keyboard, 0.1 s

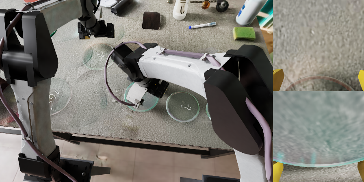R 28 543 308, 21 92 32, -84 0 54, 94. L -192 516 548, -1 92 40, 100 0 2, 93. Camera 556, -4 89 45, 100 4 0

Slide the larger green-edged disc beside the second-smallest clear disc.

R> a1 s3 q1 x1
